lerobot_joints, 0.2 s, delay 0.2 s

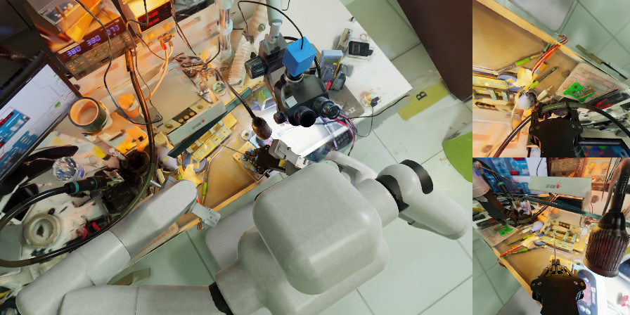R joints -39 31 -22 -135 8 19 2, 290 -53 87, 73 56 -39, 61 -79 0, 4. L joints -111 55 127 -134 19 23 -74, 324 225 92, 30 17 -94, -51 86 0, 60. Camera 75 125 1131, 21 -13 -97, -52 -85 0
{"right_j1.pos": -39.0, "right_j2.pos": 30.7, "right_j3.pos": -21.9, "right_j4.pos": -135.0, "right_j5.pos": 8.0, "right_j6.pos": 19.3, "right_j7.pos": 1.5, "right_grip.pos": 5, "left_j1.pos": -111.0, "left_j2.pos": 54.5, "left_j3.pos": 126.8, "left_j4.pos": -133.9, "left_j5.pos": 18.5, "left_j6.pos": 22.8, "left_j7.pos": -74.3, "left_grip.pos": 86}

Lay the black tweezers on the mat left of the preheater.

{"right_j1.pos": -15.3, "right_j2.pos": 35.1, "right_j3.pos": -40.4, "right_j4.pos": -134.0, "right_j5.pos": 5.0, "right_j6.pos": 36.1, "right_j7.pos": 7.4, "right_grip.pos": 0, "left_j1.pos": -111.0, "left_j2.pos": 54.5, "left_j3.pos": 126.8, "left_j4.pos": -133.9, "left_j5.pos": 18.5, "left_j6.pos": 22.8, "left_j7.pos": -74.3, "left_grip.pos": 87}
